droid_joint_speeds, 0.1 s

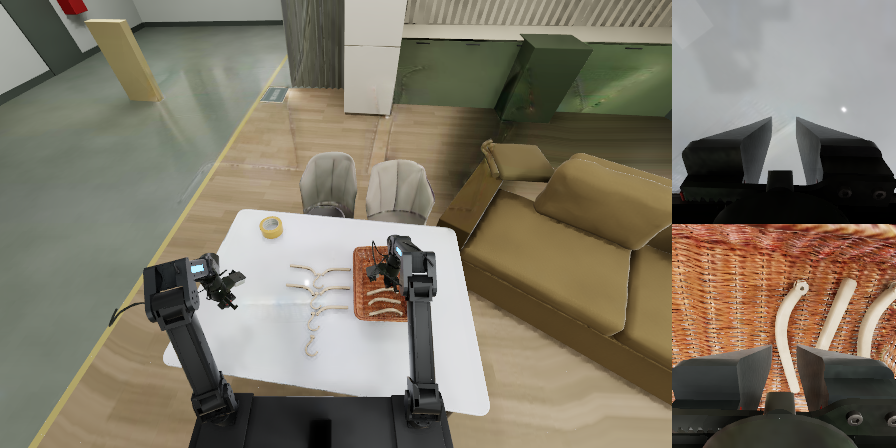R joints -2 153 113 -55 -6 -96, 455 -242 54, -11 11 -99, -99 -7 10, 21. L joints 19 122 71 -38 0 58, 335 374 119, -2 0 -100, 62 78 -1, 21. Camera -90 -53 1052, 66 2 -75, 1 -100 -1

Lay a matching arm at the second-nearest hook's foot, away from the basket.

[-0.02, 0.07, 0.02, 0.03, -0.01, -0.03, 0.76, 0.00, 0.00, 0.00, 0.00, 0.00, 0.00, 0.75]
